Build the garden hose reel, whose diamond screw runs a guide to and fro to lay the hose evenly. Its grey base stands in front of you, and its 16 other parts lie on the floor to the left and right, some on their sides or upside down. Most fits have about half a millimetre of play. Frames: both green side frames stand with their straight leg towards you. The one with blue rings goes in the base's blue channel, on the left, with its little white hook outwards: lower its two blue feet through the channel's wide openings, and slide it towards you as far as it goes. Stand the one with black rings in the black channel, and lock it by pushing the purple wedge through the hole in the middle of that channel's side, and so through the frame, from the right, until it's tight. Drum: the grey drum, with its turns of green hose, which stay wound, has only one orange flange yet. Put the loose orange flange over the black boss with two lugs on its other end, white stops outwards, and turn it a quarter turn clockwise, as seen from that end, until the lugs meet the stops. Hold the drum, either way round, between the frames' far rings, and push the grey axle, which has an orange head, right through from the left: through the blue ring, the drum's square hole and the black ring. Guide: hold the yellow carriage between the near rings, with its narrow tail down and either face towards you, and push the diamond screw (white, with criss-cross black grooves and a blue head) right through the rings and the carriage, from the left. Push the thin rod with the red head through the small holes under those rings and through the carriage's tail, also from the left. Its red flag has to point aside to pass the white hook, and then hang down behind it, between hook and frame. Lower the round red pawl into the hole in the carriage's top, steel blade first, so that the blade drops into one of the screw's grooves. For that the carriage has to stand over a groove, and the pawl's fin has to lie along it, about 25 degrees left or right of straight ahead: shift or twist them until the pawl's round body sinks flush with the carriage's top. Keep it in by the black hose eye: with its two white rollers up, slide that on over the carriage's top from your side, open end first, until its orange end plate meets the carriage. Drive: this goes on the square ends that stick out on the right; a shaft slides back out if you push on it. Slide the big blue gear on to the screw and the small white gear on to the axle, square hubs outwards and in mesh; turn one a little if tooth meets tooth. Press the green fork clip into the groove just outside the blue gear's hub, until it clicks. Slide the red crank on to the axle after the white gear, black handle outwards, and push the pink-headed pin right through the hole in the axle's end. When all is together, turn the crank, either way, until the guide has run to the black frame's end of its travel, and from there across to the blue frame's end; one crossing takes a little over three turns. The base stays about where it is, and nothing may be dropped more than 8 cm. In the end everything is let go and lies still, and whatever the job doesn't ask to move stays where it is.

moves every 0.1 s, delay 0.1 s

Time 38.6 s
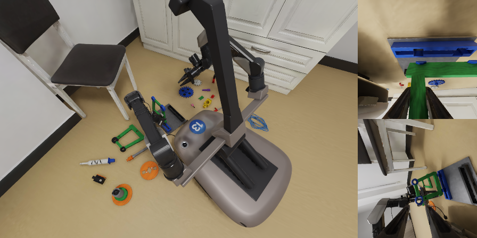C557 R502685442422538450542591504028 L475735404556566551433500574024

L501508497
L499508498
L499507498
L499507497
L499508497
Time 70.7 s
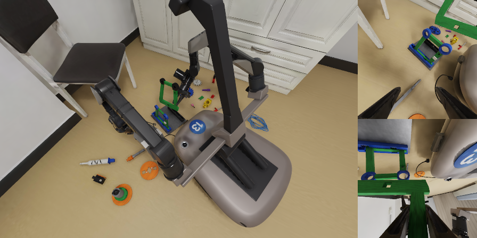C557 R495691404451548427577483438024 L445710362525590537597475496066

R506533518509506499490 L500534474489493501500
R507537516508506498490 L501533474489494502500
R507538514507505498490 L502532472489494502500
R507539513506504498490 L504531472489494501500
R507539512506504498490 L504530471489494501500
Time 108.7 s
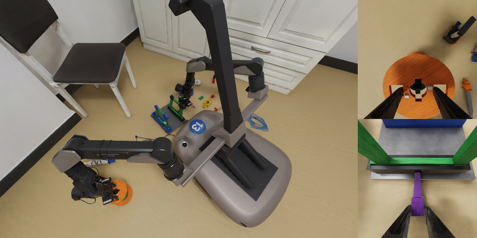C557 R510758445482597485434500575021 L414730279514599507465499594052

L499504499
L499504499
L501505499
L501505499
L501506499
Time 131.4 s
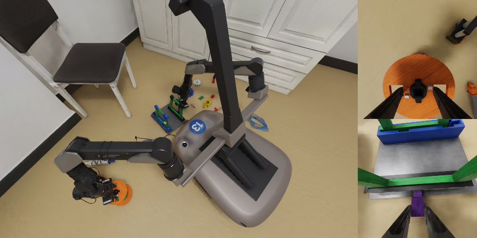C557 R504758438480596479440505580021 L414734278515599505467500594052

R485495489500499505490
R500500500500500500490
hold
R498499499
R498499499
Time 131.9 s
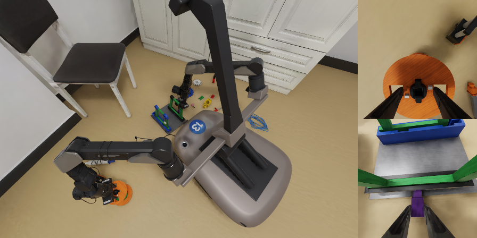C557 R504758438481596479440505580021 L414734278515599505467500594052

R498500499
R498500499500500501516
R498499499500500501516
R500500499500499500512
R506502497
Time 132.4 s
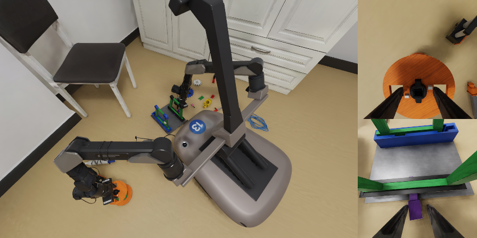C557 R501757439477595480441503580035 L414734278515599505467500594052

R506502497
R504502498
R503501498
R502501499
hold
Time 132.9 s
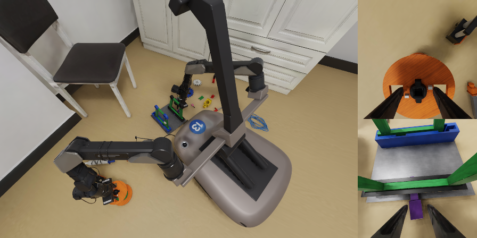C557 R502757439478595479440503580036 L414734278515599505467500594052

R505501505501499501500
R510501509501499502500
R509501509
R506499511500500503500
R505498513501498505500
R505498511
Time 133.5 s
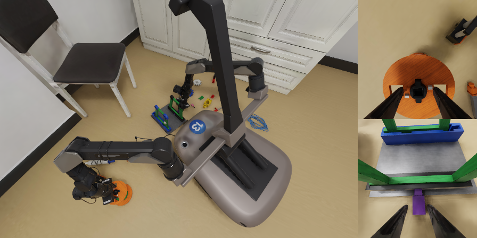C557 R505757440474594478436500577036 L414734278515599505467500594052

R506499509500500501500
R504499509500500503500
R505499510501499503500
R504499508501500501471
R501499506500501501471
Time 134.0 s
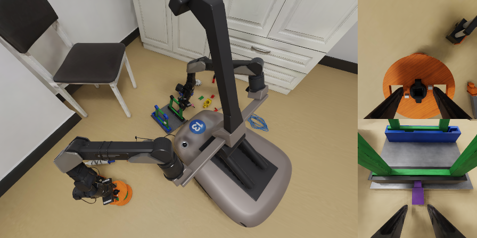C557 R507758442473594478435499576025 L414734278515599505467500594052

R499499504500501501483
R500499504
R500499504
R500499504
R500500504
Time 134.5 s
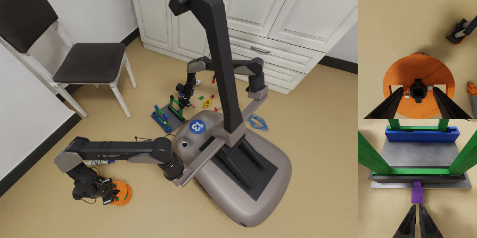C557 R507757442472593478435498576005 L414734278515599505467500594052

R500500502
hold
R499500497
R497500495
R497500495
R498500496
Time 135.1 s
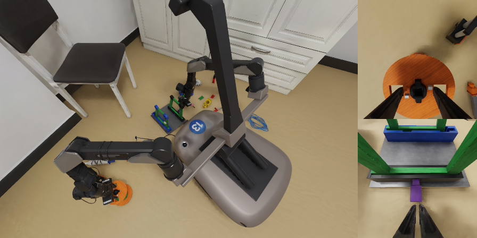C557 R507757443472593478436498577005 L414734278515599505467500594052

R500501497
R500501498
R500501498
R500500497
R500500498
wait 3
R499500497500499499500
R499501495499499498500
R497500495
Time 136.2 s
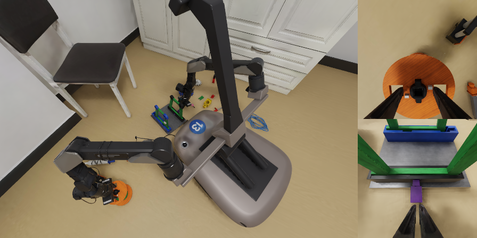C557 R506757442473594478435499576005 L414734278515599505467500594052

R497501495
R497501495
R496501494
R495500494
R495499495
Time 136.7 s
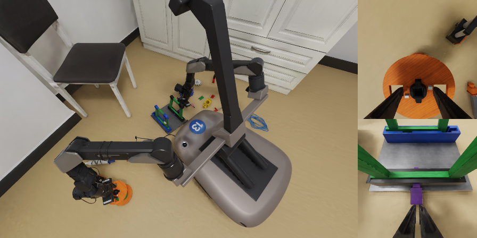C557 R506757441474594479436500576005 L414734278515599505467500594052

R494499494
R493498493
R492498492
R490497491
R489497491499498503500
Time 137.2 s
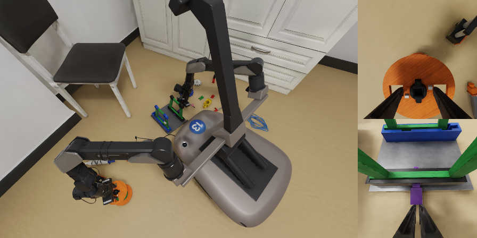C557 R506757441476595480436501577005 L414734278515599505467500594052

R488496490499498503500
R488496490499499503500
R488496490499498504500
R488496490498498504500
R488496490498498504500
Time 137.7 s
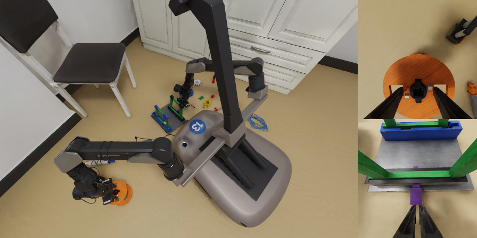C557 R505757441477595480436501577005 L414734278515599505467500594052

R488496490498498504500
R488496490498498504500
R488496490498498504500
R488496490498498504500
R500500500500500500500
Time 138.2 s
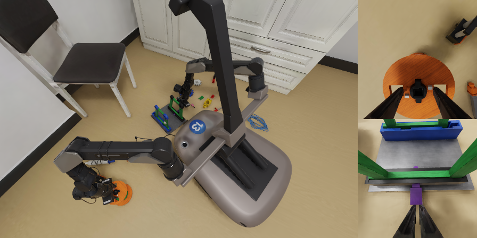C557 R505757441477595480436501577005 L414734278515599505467500594052

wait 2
R498499499
R501497503 L500501500500504501490
R504495507 L500501500500508501490
R510484513 L500501499500510501490
R514474518 L499501499499510500490
R509478518 L499501500499507500490
